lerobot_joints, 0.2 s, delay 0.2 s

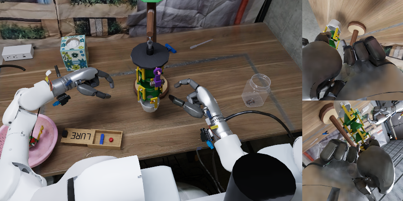R joints -92 -32 -27 -145 -26 -16 -28, 388 -11 280, 55 78 -30, -82 57 -2, 36, tips -80 -130 234, -78 -178 235, -35 -137 137, -14 -139 133, 0 -145 126. L joints 36 51 20 -71 -11 -49 -42, 500 205 198, -21 -61 -76, 95 -31 0, 35, tips -82 137 216, -81 182 217, -43 145 119, -22 148 117, -5 154 112. Camera -173 166 968, 61 -11 -78, -17 -99 0
{"right_j1.pos": -91.8, "right_j2.pos": -31.8, "right_j3.pos": -27.1, "right_j4.pos": -145.5, "right_j5.pos": -25.9, "right_j6.pos": -15.9, "right_j7.pos": -27.6, "right_grip.pos": 38, "right_thumb_x.pos": -79.6, "right_thumb_y.pos": -130.1, "right_thumb_z.pos": 234.0, "right_index_x.pos": -77.5, "right_index_y.pos": -178.4, "right_index_z.pos": 234.6, "right_middle_x.pos": -34.8, "right_middle_y.pos": -136.9, "right_middle_z.pos": 137.1, "right_ring_x.pos": -14.0, "right_ring_y.pos": -138.9, "right_ring_z.pos": 133.2, "right_little_x.pos": 0.3, "right_little_y.pos": -144.8, "right_little_z.pos": 126.0, "left_j1.pos": 36.3, "left_j2.pos": 50.8, "left_j3.pos": 20.2, "left_j4.pos": -71.0, "left_j5.pos": -11.0, "left_j6.pos": -49.3, "left_j7.pos": -41.8, "left_grip.pos": 35, "left_thumb_x.pos": -82.2, "left_thumb_y.pos": 136.6, "left_thumb_z.pos": 215.8, "left_index_x.pos": -81.0, "left_index_y.pos": 182.4, "left_index_z.pos": 216.6, "left_middle_x.pos": -42.8, "left_middle_y.pos": 144.9, "left_middle_z.pos": 119.1, "left_ring_x.pos": -22.3, "left_ring_y.pos": 148.2, "left_ring_z.pos": 117.5, "left_little_x.pos": -5.3, "left_little_y.pos": 154.1, "left_little_z.pos": 112.2}

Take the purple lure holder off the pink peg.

{"right_j1.pos": -94.0, "right_j2.pos": -30.8, "right_j3.pos": -21.2, "right_j4.pos": -145.7, "right_j5.pos": -20.0, "right_j6.pos": -9.3, "right_j7.pos": -30.9, "right_grip.pos": 38, "right_thumb_x.pos": -79.6, "right_thumb_y.pos": -130.1, "right_thumb_z.pos": 234.0, "right_index_x.pos": -77.5, "right_index_y.pos": -178.4, "right_index_z.pos": 234.6, "right_middle_x.pos": -34.8, "right_middle_y.pos": -136.9, "right_middle_z.pos": 137.1, "right_ring_x.pos": -14.0, "right_ring_y.pos": -139.0, "right_ring_z.pos": 133.2, "right_little_x.pos": 0.3, "right_little_y.pos": -144.9, "right_little_z.pos": 125.9, "left_j1.pos": 33.7, "left_j2.pos": 45.8, "left_j3.pos": 22.4, "left_j4.pos": -67.7, "left_j5.pos": -17.8, "left_j6.pos": -49.2, "left_j7.pos": -44.4, "left_grip.pos": 30, "left_thumb_x.pos": -80.8, "left_thumb_y.pos": 139.1, "left_thumb_z.pos": 215.2, "left_index_x.pos": -79.6, "left_index_y.pos": 179.5, "left_index_z.pos": 215.9, "left_middle_x.pos": -42.8, "left_middle_y.pos": 144.8, "left_middle_z.pos": 119.1, "left_ring_x.pos": -22.2, "left_ring_y.pos": 148.2, "left_ring_z.pos": 117.6, "left_little_x.pos": -5.3, "left_little_y.pos": 154.2, "left_little_z.pos": 112.1}
